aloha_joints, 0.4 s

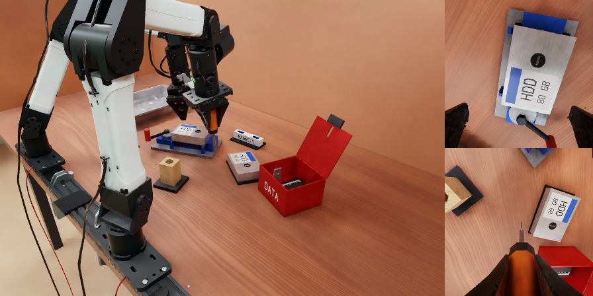R joints 18 92 77 -66 1 -60, 307 -151 173, 17 4 -98, 96 -22 16, 24. L joints -28 120 103 -66 0 25, 387 50 127, 12 -6 -99, -79 -61 -6, 90. Camera -183 -695 521, 60 62 -50, 72 -70 0
[-0.493, 2.092, 1.797, -1.146, 0.007, 0.444, 0.99, 0.321, 1.598, 1.350, -1.145, 0.014, -1.045, 0.26]

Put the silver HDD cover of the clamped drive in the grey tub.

[-0.522, 2.173, 1.862, -1.163, 0.005, 0.532, 1.00, 0.311, 1.578, 1.356, -1.147, -0.001, -1.053, 0.00]
